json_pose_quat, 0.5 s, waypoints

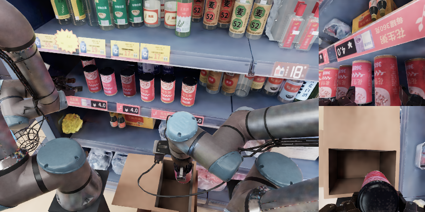R 96 -59 -306, 23 -9 -97, 97 -7 24, 65. L 429 432 -211, 65 -68 -34, 73 69 0, 78. Camera -328 -6 373, 74 6 -67, 8 -100 0
{"right": {"position": [0.096, -0.059, -0.306], "rotation": [0.114, 0.730, 0.672, 0.056], "gripper": 0.065}, "left": {"position": [0.429, 0.432, -0.211], "rotation": [0.529, 0.322, 0.751, -0.229], "gripper": 0.078}}

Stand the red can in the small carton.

{"right": {"rotation": [0.115, 0.730, 0.672, 0.056], "gripper": 0.024}, "left": {"position": [0.437, 0.445, -0.214], "rotation": [0.529, 0.308, 0.760, -0.219]}}
